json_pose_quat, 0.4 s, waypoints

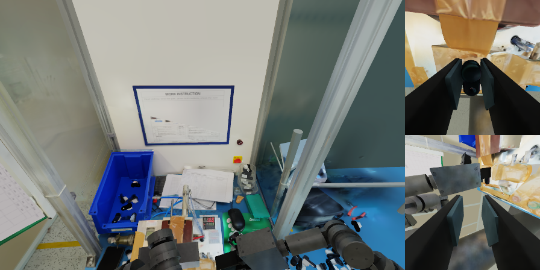R 279 -51 329, -6 90 -44, 7 -44 -90, 23. L 318 88 217, 20 1 -98, 9 -100 1, 20. Base. Camera 68 -1 887, 81 0 -58, 0 -100 0
{"right": {"position": [0.279, -0.051, 0.329], "rotation": [0.529, -0.848, -0.046, 0.006], "gripper": 0.023}, "left": {"position": [0.318, 0.088, 0.217], "rotation": [0.000, 0.994, 0.047, 0.099], "gripper": 0.020}, "base": [0.000, 0.000, 0.000]}

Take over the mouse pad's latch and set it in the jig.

{"right": {"position": [0.279, -0.051, 0.328], "rotation": [0.527, -0.848, -0.046, 0.006], "gripper": 0.024}, "left": {"position": [0.320, 0.090, 0.213], "rotation": [0.000, 0.994, 0.046, 0.100], "gripper": 0.000}}
